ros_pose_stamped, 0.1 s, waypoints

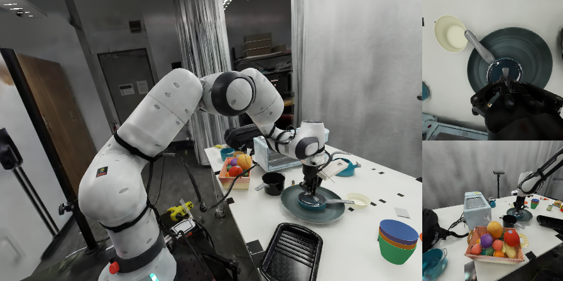R 693 -32 57, 1 0 -100, -100 5 -1, 16. Camera 52 -434 607, 41 86 -31, 86 -48 -17
pose: {position: {x: 0.6928, y: -0.0322, z: 0.0574}, orientation: {x: -0.688, y: 0.725, z: -0.005, w: 0.004}}
gripper: {position: 0.0158}

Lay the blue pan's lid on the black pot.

pose: {position: {x: 0.6857, y: -0.0256, z: 0.0938}, orientation: {x: -0.692, y: 0.722, z: 0.002, w: -0.002}}
gripper: {position: 0.0000}
